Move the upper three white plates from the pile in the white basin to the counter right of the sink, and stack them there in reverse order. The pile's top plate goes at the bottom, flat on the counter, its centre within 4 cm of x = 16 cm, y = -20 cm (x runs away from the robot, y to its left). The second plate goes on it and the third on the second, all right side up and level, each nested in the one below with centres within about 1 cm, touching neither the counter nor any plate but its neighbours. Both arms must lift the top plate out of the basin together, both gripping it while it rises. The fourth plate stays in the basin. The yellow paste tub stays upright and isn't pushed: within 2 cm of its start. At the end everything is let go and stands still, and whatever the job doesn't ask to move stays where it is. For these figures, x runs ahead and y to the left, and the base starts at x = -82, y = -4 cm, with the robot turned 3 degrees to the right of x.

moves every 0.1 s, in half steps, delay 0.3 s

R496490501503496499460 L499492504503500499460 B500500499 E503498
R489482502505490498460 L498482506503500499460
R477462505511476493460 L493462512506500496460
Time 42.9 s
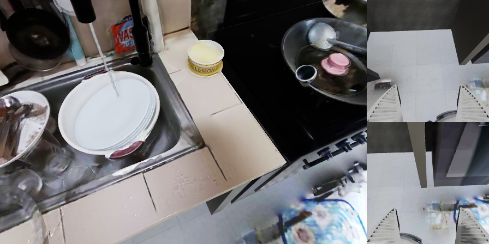C560 R590686216481586548593501536119e622580102 L482685176482586548594500534119e513579062 E500533

R470446506516468491460 L492446516509502493460
R464428511521460488460 L487424523512502491460
R460420511524454485476 L486410527514502490476
R459414513527452484493 L484402533517502489492
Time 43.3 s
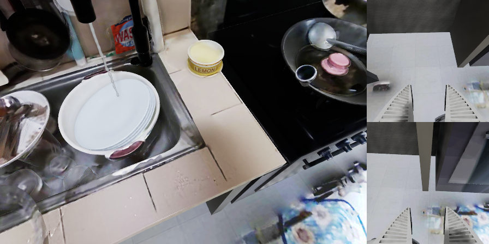C560 R587681217478584550590498543067e625580101 L481681178483585550594499534067e512579061 E500533

R459414515528452487500 L484402533517502489500
R458412517528452487500 L483400534517502489500
R456412516527450484500 L484394539517502489500
R452406521528450487500 L484394539517502489500
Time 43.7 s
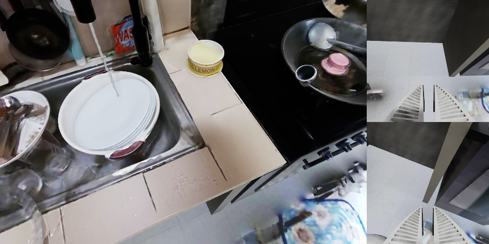C560 R576663220467577555570480569020e641579102 L477662184490580560594487532019e508578059 E500533

R453404525528452487500 L484394539517502489500
R452406521528452487500 L482394538517502489500
R451404523530450487500 L483392541519502490500
R449404522531450486500 L483394541519502490500
